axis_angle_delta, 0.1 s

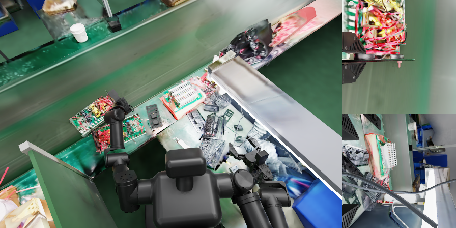R 265 -334 235, 93 27 -26, 27 -96 -4, 108. L 686 404 67, 53 42 -73, 62 -79 -1, 16. Camera -132 48 1278, 49 -2 -87, -9 -100 -2

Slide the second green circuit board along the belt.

left position: -0.4 -0.6 0.3; rotation: -0.13 -0.37 -0.92 1.3; gripper: 0.0
